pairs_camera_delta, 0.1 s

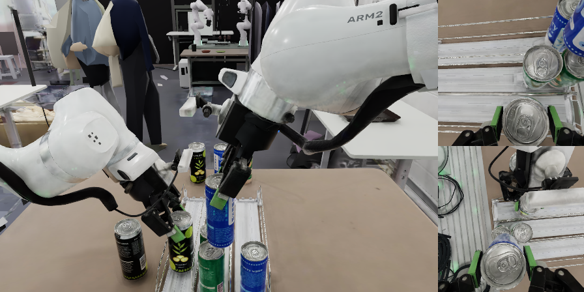R 0 79 530, -41 81 42, 6 -43 90, 53. L -80 174 660, 54 77 33, -5 43 -90, 58. Camera 567, -1 -90 -43

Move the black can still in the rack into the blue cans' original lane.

R: position x=-35 y=+0 z=+2 rotation rx=-0.1 ry=+0.0 rz=+0.1 grip=-39 | L: position x=+2 y=-17 z=+32 rotation rx=+0.3 ry=+0.0 rz=-0.1 grip=-40
